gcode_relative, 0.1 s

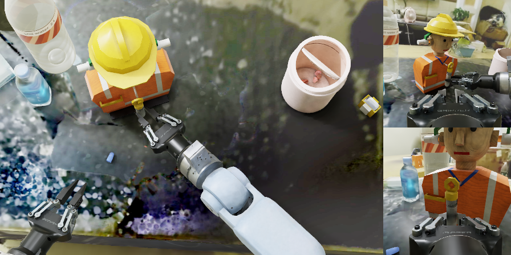R 587 55 81, 81 49 -31, 52 -86 1, 20. L 413 199 191, 74 -58 -34, -56 -81 16, 18. Camera 160 19 1231, 30 -6 -95, -19 -98 0

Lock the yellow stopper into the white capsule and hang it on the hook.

T1 G91 G1 X0.6 Y0.4 Z0.6 A0.0 B0.0 C0.0 S0.0
T2 G91 G1 X0.0 Y0.0 Z0.0 A0.0 B0.0 C0.0 S18.4
